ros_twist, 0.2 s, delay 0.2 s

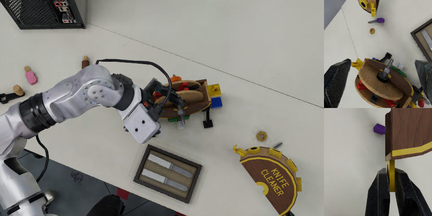R 228 -288 96, 74 34 -58, 66 -54 53, 5. L 302 28 236, 15 -73 -67, -74 37 -56, 76. Camera 105 -38 942, 28 11 -95, 37 -93 0

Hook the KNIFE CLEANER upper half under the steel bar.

right_twist: {linear: {x: 0.044, y: 0.041, z: 0.022}, angular: {x: -0.21, y: -0.50, z: 0.33}}
right_gripper: {position: 0.000}
left_twist: {linear: {x: -0.012, y: -0.087, z: -0.007}, angular: {x: -0.08, y: 0.90, z: 0.42}}
left_gripper: {position: 0.077}
